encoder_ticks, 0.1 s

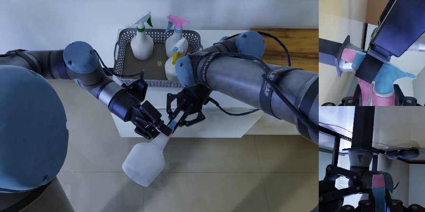R joints -65 -113 -107 -109 150 22, 323 -49 568, -75 60 -28, -60 -80 -9, 14. L joints -90 -113 -110 -130 40 71, 294 -32 588, -62 -78 -7, 15 -20 97, 44. Camera 79 -4 1174, 46 -2 -89, -3 -100 1
1304,768,827,810,3756,2302,14,1024,764,792,569,2506,2853,44

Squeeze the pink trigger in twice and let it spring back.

1304,768,827,809,3756,2302,3,1024,764,792,568,2506,2852,38
